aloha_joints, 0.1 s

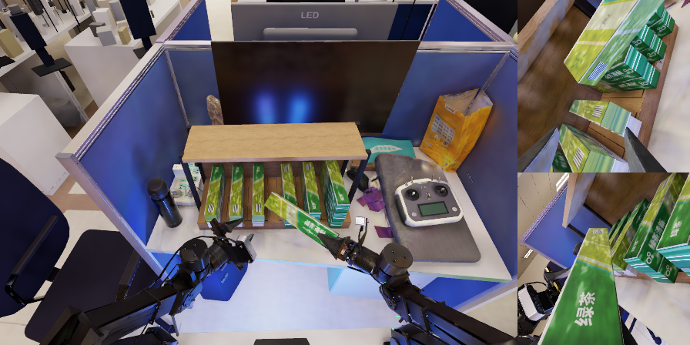R joints 13 60 9 52 -37 51, 261 -123 187, 61 79 -3, 47 -39 -79, 33. L joints -30 67 18 44 8 58, 296 91 178, 75 -65 -12, -46 -38 -80, 57. Camera -84 36 849, 66 1 -75, -1 -100 -3
[-0.516, 1.171, 0.306, 0.770, 0.137, 1.017, 0.65, 0.231, 1.056, 0.154, 0.904, -0.652, 0.897, 0.38]

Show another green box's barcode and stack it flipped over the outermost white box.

[-0.429, 1.146, 0.267, 0.810, 0.359, 1.185, 0.66, 0.164, 1.071, 0.144, 0.928, -0.873, 1.034, 0.25]
